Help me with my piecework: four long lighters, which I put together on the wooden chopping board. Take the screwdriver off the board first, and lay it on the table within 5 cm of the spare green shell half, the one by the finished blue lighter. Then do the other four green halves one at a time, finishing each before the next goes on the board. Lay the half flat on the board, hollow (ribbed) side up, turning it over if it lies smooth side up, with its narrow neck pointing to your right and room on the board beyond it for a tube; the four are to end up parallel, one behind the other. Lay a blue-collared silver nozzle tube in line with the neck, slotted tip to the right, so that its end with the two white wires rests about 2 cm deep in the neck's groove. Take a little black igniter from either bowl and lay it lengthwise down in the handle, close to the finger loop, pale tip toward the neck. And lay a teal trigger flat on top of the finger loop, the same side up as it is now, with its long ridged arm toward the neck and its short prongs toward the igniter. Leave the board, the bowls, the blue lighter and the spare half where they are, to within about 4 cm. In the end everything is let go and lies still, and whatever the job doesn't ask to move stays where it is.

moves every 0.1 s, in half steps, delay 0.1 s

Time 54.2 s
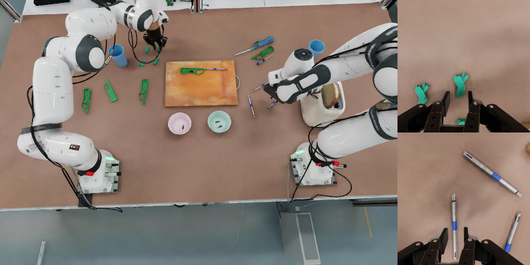C571 R601766385500600499426500567030e629607323 L438771473499600499598501480034e393657373

L506510514
L504508513
L505510512
L504512509
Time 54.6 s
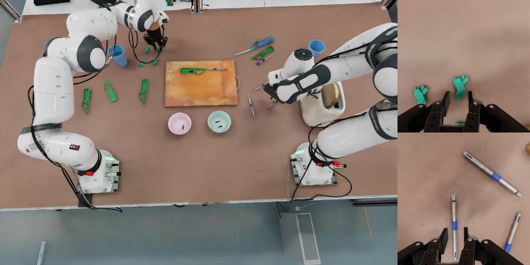C571 R601766385500600499426500567030e629607323 L439771473499600499598500480034e393658374

L505512507
L504508506503498499466
L504502506503498499466
L501498503503500499468
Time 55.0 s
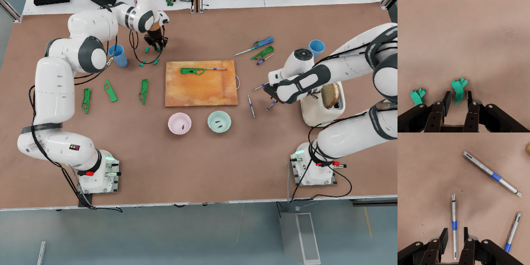C571 R601766385500600499426500567030e629607323 L439773474500600499598500481032e393659374

L499496502500500500485
L498496499500500500485
L496496498500500500484
L497476496
L497458496
L513424487499484502490
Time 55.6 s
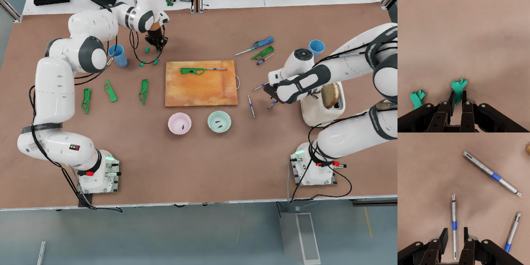C571 R601766385500600499426500567030e629607323 L440773475500600500598500482016e393659374

L528396471497468501490
L564392440496432500490
L592400414495402502490
L612428393495382502490
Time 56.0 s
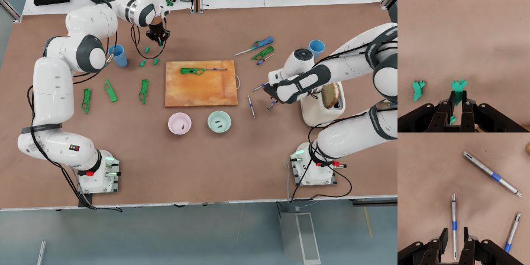C571 R601766385500600499426500567030e629607323 L446761475502600502600498504016e395655372

L579460405494408504490
L575478404494404504490
L538488429495428502490
L550490427496412500490
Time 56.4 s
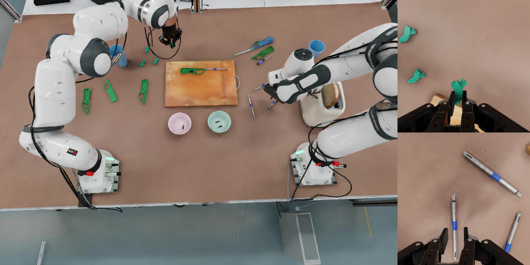C571 R601766385500600499426500567030e629607323 L464755463500600502585499552016e404649366

L533490443496432500490
L557490432498414499490
L542490443498434499490
L562490430498416499490
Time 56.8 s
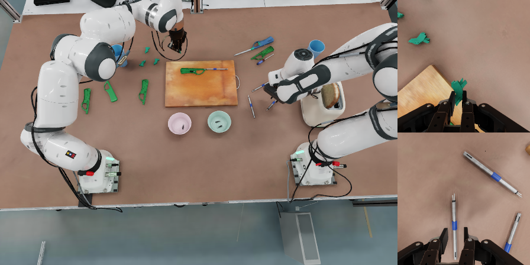C571 R601766385500600499426500567030e629607323 L472755457500600500562500579016e408648363

L542490443497436501490
L558490433497416501490
L540490446498436499490
L553494439498422499490e539482457
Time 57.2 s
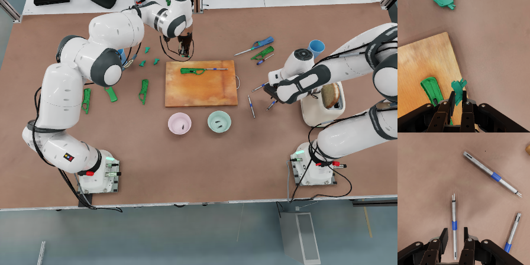C571 R601766385500600499426500567030e629607323 L483755449500600500528500596016e414647359

L566498432498410499490e546486454
L568506431500406500490
L572512433499412502490
L552530450500432500490
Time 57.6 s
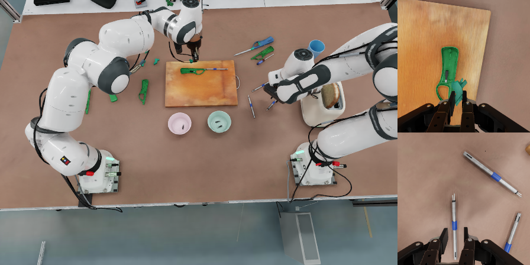C571 R601766385500600499426500567030e629607323 L494755441500600500484500599016e421647354

L531548469498450499490
L510554489498470499490e532524485
L496554500498482499490e529526488
L492536507500492500490
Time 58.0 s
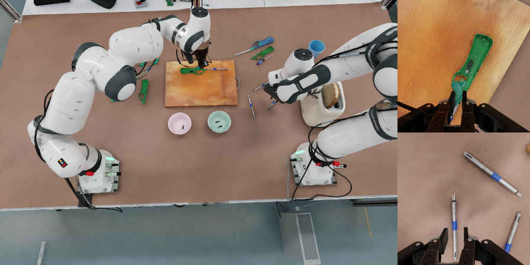C571 R601766385500600499426500567030e629607323 L502760433500600500456500590016e426649350

L496518504
L498504504
L498498504
L497498505
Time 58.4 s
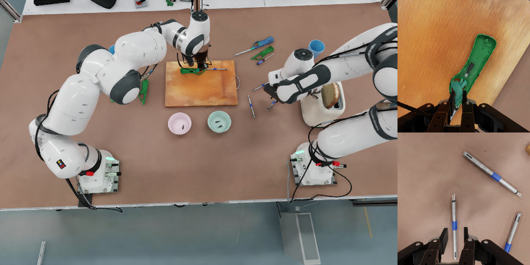C571 R601766385500600499426500567030e629607323 L502764434499600500453499588016e429652349

L496498503
hold
hold
hold
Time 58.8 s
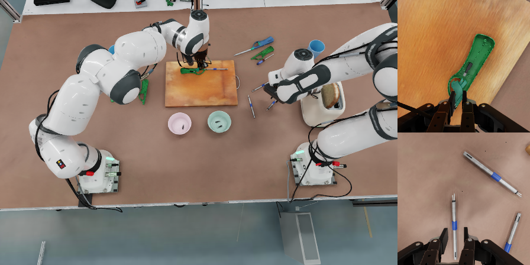C571 R601766385500600499426500567030e629607323 L501764434500600500452500588016e429651349

hold
hold
hold
hold
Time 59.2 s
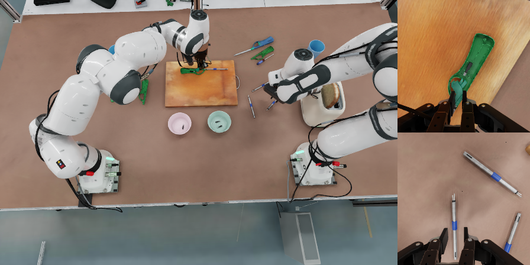C571 R601766385500600499426500567030e629607323 L502764434500600500453500588016e429651349

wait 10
L497508501
L493516501
L493516501
L496512503
L502506505
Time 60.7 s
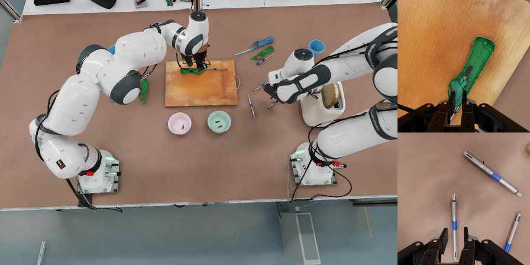C571 R601766385500600499426500567030e629607323 L500765434499600499453500588016e429652349

L504502506
L504502506
L504502506
L504502504
L503502504
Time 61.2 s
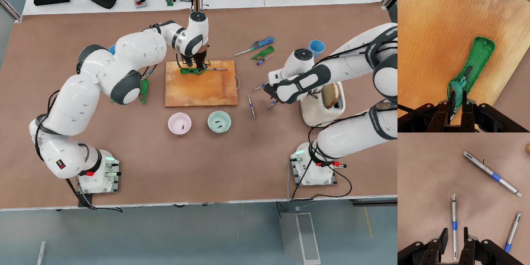C571 R601766385500600499426500567030e629607323 L500766434499600500453500588016e429652349

L502502501501500498514
L502500501500500500514
L500500500498500499514e513504487
L500498500498500499505e517504484
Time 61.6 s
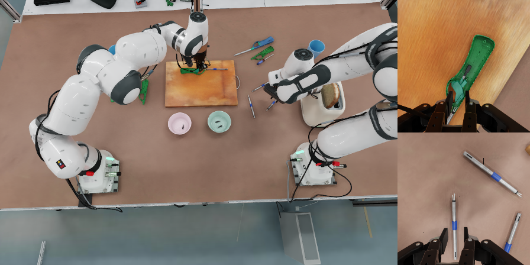C571 R601766385500600499426500567030e629607323 L501766434500600500453500588027e430652349

L498478499
L500460496
L485442486499514502500
L464428478497528501500
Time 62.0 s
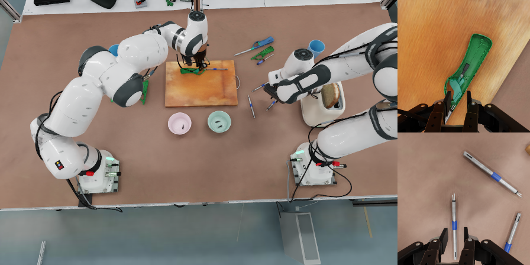C571 R601766385500600499426500567030e629607323 L500766435501600501453500588030e431652347

L419428461496558503500e455400461
L377434442496582504500e431374454
L333448423496610504522
L314458411499624502522
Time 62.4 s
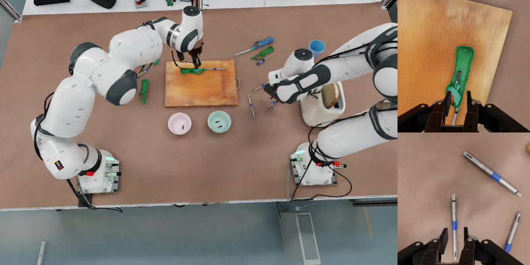C571 R601766385500600499426500567030e629607323 L493758434500600501483499598030e427643344

L350468420499596502520
L349474413500602500506
L399476429500574500500
L384480428500590500500
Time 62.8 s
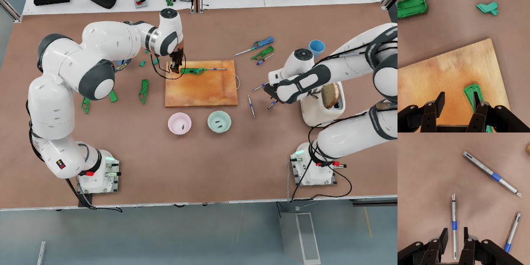C571 R601766385500600499426500567030e629607323 L470756426500600499534501594051e415629340

L412482444502568501500
L385482440502590501500
L365482434503606499500
L387480443503588499500
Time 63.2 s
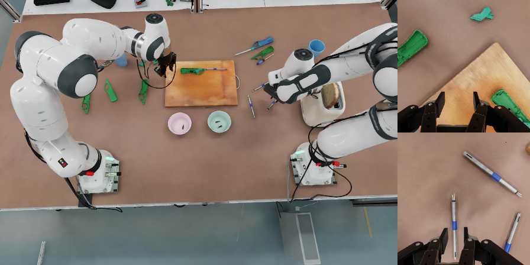C571 R601766385500600499426500567030e629607323 L456756419500600498570501572051e406621337

L379484439503588499500
L376488435504596500500
L379500437504598500500
L383512439503592499500
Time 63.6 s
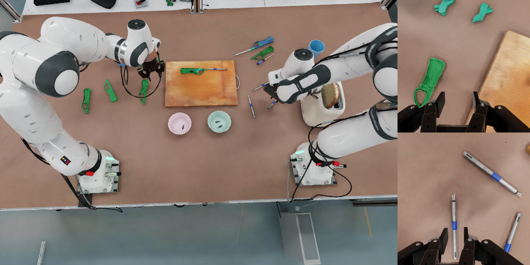C571 R601766385500600499426500567030e629607323 L440757414500600498593501537051e398616333

L407524449503572499500
L431534459504556500500
L463534472504536500500
L487530482504522500500
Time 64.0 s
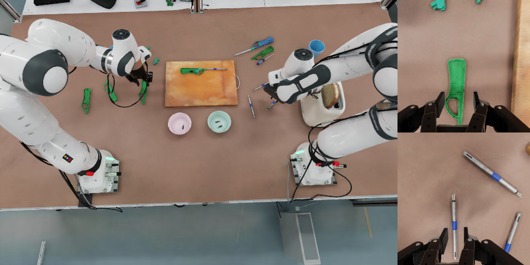C571 R601766385500600499426500567030e629607323 L423763406500600498600500496051e392614331

L499516493502512501500
L503508499502506501500
L503504504
L502502505
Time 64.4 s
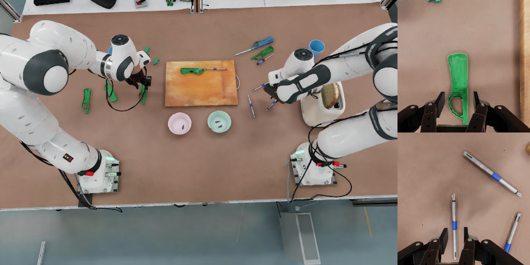C571 R601766385500600499426500567030e629607323 L422766404500600499600500490051e392614332

L502500505
L502502505
L500502504
L498502504
L498502504
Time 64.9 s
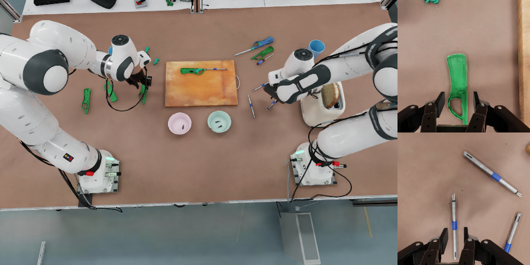C571 R601766385500600499426500567030e629607323 L422766404500600499599500489051e392614332

hold
hold
hold
hold
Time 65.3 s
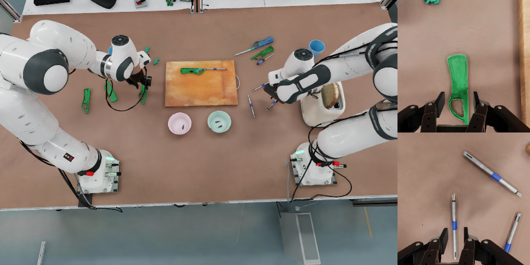C571 R601766385500600499426500567030e629607323 L422766404500600500599500489051e392614333

L501514512500496500500
L503530521500494500500
L503540521500492500500
L504548520500492500500
L507536513498494499500
L508522506498494499500
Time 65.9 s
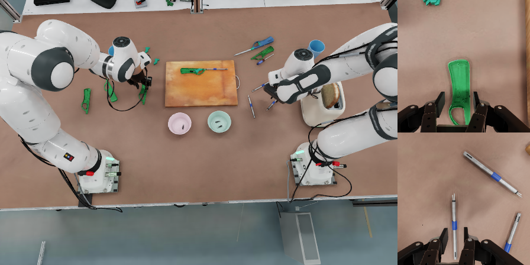C571 R601766385500600499426500567030e629607323 L421771407499600500599501489051e394616336

L509508504499494497500
L509498504499494497500
L508496502499494497500
L506496501499494497500
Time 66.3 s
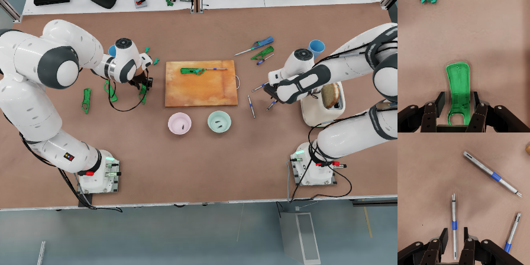C571 R601766385500600499426500567030e629607323 L421773408499600500599501489051e395618339

L505496498499494497500
L504498497
L502498496498498499460
L502498496500498500460
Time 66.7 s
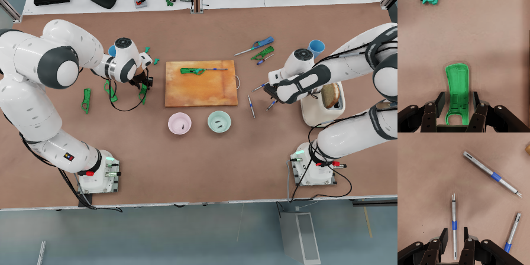C571 R601766385500600499426500567030e629607323 L422773408500600500600500492050e395618339

L501498498500500500460
L501496498500500500468
L501496498500500500469
L501496498500500500469
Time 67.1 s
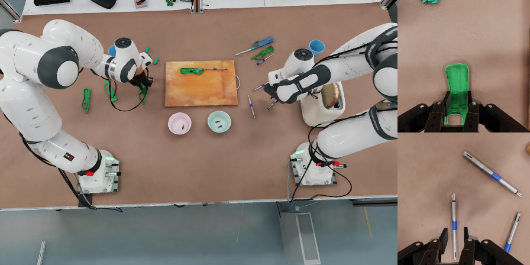C571 R601766385500600499426500567030e629607323 L422773408500600500600500492031e395618339

L501476498500500500469
L501456498
L516416499500490500490
L530380499500478500490
L575370506499446502490
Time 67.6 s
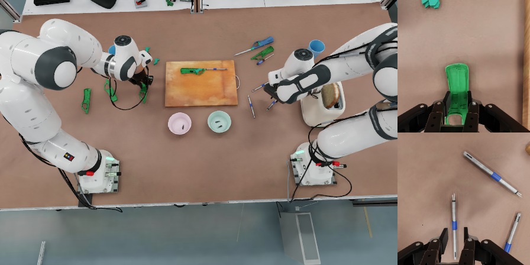C571 R601766385500600499426500567030e629607323 L424769409501600500600499496031e394617336

L611374511499418502490
L640410519500398504490
L608450516499420506490
L611480524499414506490
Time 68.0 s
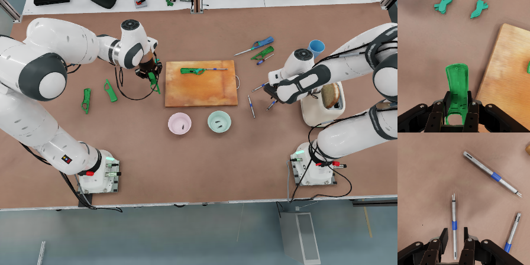C571 R601766385500600499426500567030e629607323 L439752410503600499595497531031e393613329

L570504526498436508490
L591516537498420508490
L568520534499440506490
L604520539499418506490
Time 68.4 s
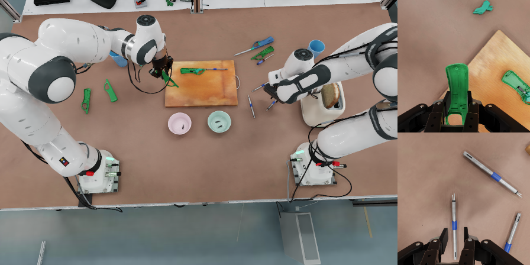C571 R601766385500600499426500567030e629607323 L457748411502600500572498569031e399615330

L624528538497408505490
L643534541497394505490
L639552541497404505490
L622570542499414506490
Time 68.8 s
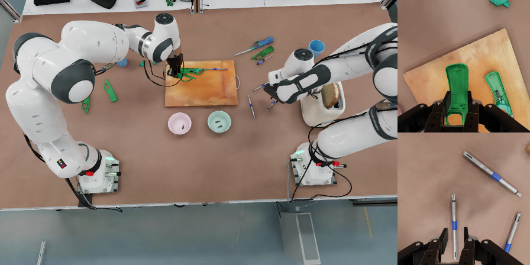C571 R601766385500600499426500567030e629607323 L475750414502600500532500595031e409621334

L582588537499440506490
L549596536500460504490
L519584530500480504490
L503564529503490504490
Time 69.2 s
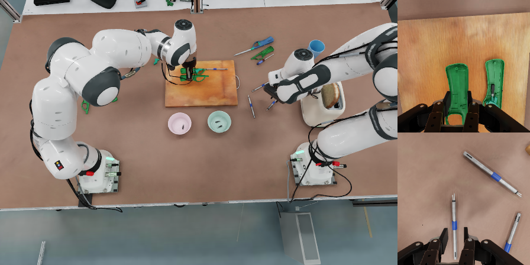C571 R601766385500600499426500567030e629607323 L488761415501600498501502600031e421632338

L500538527504496502490
L500518522
L499506520
L497504519
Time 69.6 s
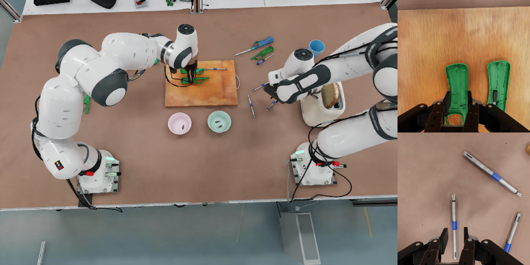C571 R601766385500600499426500567030e629607323 L489767416500600498499502600031e424636340

L495504518
L496506516
L497506514
L499506511
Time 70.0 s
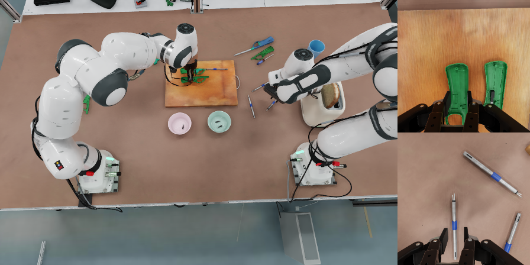C571 R601766385500600499426500567030e629607323 L489766418500600499498501600031e424636340

L502506505
L503506504
L502502501
hold
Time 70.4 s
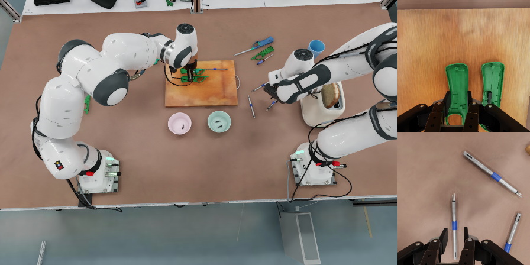C571 R601766385500600499426500567030e629607323 L488767419500600499498501600031e425637340

hold
hold
hold
hold
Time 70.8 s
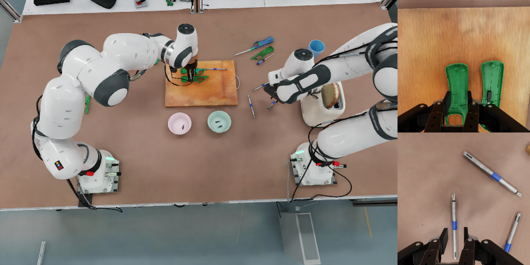C571 R601766385500600499426500567030e629607323 L489767419500600500498500600031e425637340

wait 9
R505508494 L499498497500500500518
R510516485 L499498497500500500518
R510520485 L499498497500500500518
R509522487 L499498497500500500510
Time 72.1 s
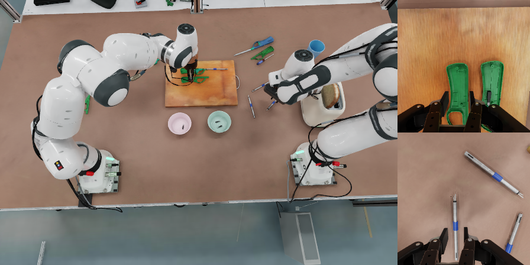C571 R602766384499600500426500567030e629607323 L489767419500600500498500600044e425637340

R505524494 L499478497
R503526499 L499460497
R501528503 L502424483500516500500
R501532503 L503396468499530502500
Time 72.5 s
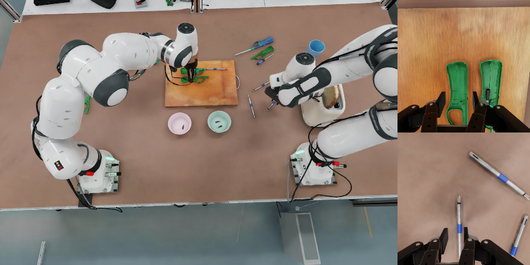C571 R602767383499600501426499567030e629607324 L489765419501600500499500600049e424636340

R501534503 L506392429498570504500
R501536503 L507400398500604504500
R503532504 L508428372500630504473
R502528505 L508452359502642505473
